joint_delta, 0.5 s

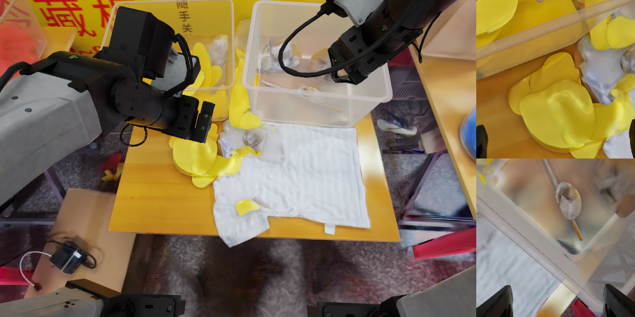R joints 10 102 105 -72 -1 -30, 397 -161 222, 35 8 -93, 62 -77 16, 64. L joints -16 82 61 -40 0 -1, 340 133 138, 47 -13 -87, -27 -96 0, 97. Camera 48 9 551, 45 3 -89, 4 -100 -2

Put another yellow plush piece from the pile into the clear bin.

R504408394510514522501 L460524374603464282501
